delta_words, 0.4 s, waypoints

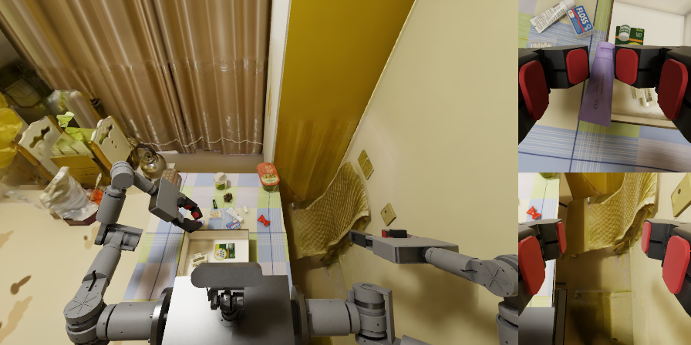R 441 791 394, -2 81 58, 100 1 2, 106. L -266 1035 572, 51 86 -1, 13 -9 -99, 11. Camera 1695, 2 75 66, 100 -3 0

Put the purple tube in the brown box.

R right 2 up 1 tipaway 0 L right 23 down 15 near 112 tipnear 5 cw 5 tipleft 1 close 9
